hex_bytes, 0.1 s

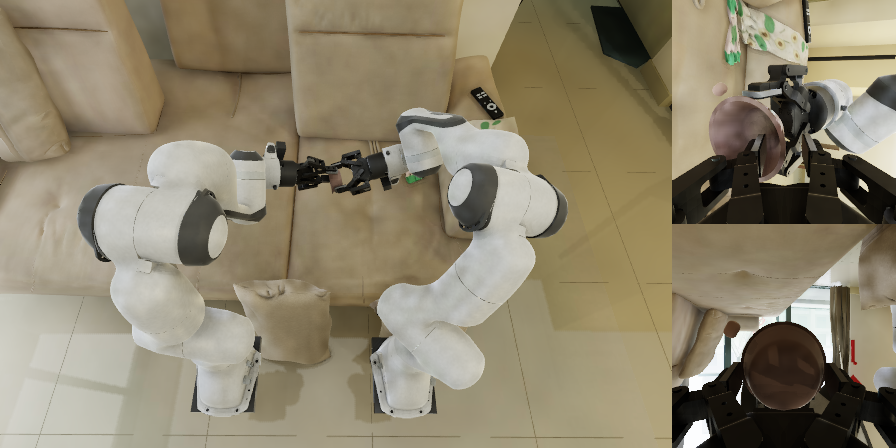R 16 968 671, -95 24 -19, 20 0 -98, 72. L -2 936 662, 94 29 19, 28 -96 6, 33. Camera 1194, 2 88 47, 100 -2 0

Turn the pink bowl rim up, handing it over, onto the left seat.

8008008008008008009EC8008008008008008009E4
